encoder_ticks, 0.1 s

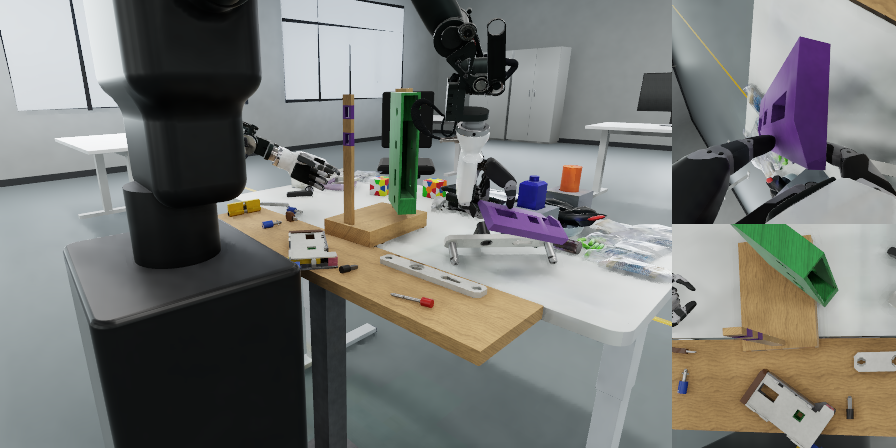R joints 100 -6 -86 63 -127 -35 5, 474 -321 127, 56 -54 -63, -28 60 -75, 14, tips -3 119 202, -4 154 208, -13 120 143, -34 125 145, -52 130 146. L joints -12 27 -54 -78 52 -3 3, 423 156 136, 24 -96 -12, 91 27 -31, 24, tips 11 113 206, 12 158 210, 20 120 144, 41 126 145, 59 131 145. Camera -231 -769 348, 55 78 -30, 81 -58 -1
3187,1982,1064,2760,601,1654,2107,14,-3,119,202,-4,154,208,-13,120,143,-34,125,145,-52,130,146,1917,2355,1438,1157,2644,2012,2086,24,11,113,206,12,158,210,20,120,144,41,126,145,59,131,145

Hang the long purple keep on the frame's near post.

3221,1942,1116,2791,613,1630,2169,0,-3,118,203,-4,154,208,-13,120,143,-34,125,145,-52,130,146,1946,2383,1412,1138,2579,1982,2101,31,11,113,206,12,157,210,20,120,144,41,126,145,59,131,145
